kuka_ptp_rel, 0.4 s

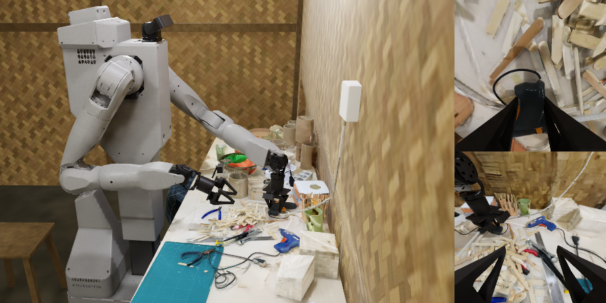R joints 30 -4 -3 125 -3 -27 -1, 449 -260 150, 93 -3 -37, -2 -100 4, 89. L joints 46 6 -63 -57 -39 22 78, 617 -94 21, -3 -7 -100, -93 37 0, 42. Camera 582 -1752 883, -10 93 -34, 99 10 0

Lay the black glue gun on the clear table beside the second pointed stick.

R: GRIP(89.0)
L: PTP_REL {A1 0.85, A2 0.80, A3 0.34, A4 -2.49, A5 -0.11, A6 1.03, A7 2.23}
L: GRIP(0.0)
